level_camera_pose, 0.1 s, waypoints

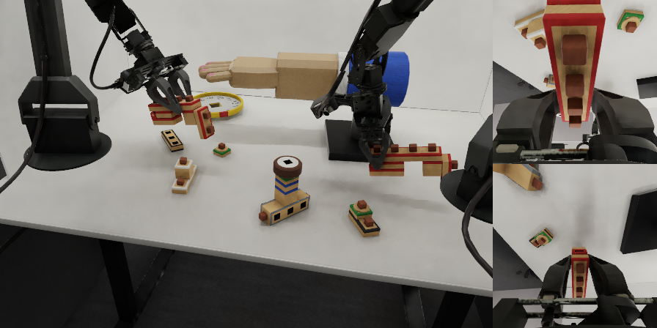R 255 382 662, 20 98 -6, 33 -1 95, 31. L -137 320 778, 57 74 -35, 52 1 85, 31. Camera 476, 0 52 86, 100 0 0
R564595416520598494533499595031 L466580444557574465552501585031

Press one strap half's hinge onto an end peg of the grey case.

R573592411521598495530498595000 L482578441558574466551499586000
